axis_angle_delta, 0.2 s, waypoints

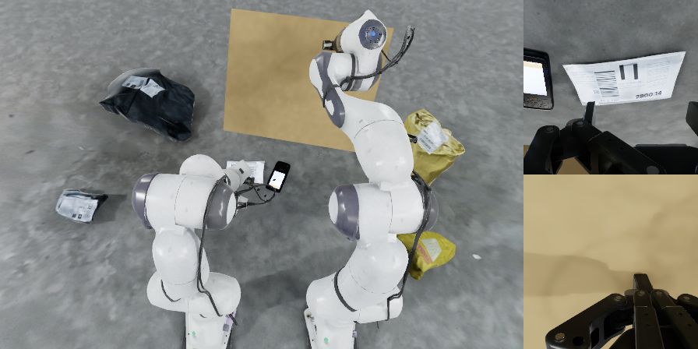R 784 -191 564, 76 4 -64, -6 100 0, 0. L 510 155 111, 57 -8 -82, 13 99 -1, 88. Camera -156 32 1220, 53 2 -85, 4 -100 1

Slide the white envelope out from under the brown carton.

right position: 2.1 -0.7 0.1; rotation: -0.06 -0.53 0.85 0.4; gripper: 0.0
left position: 0.9 -0.7 -0.7; rotation: 0.42 -0.83 -0.38 1.1
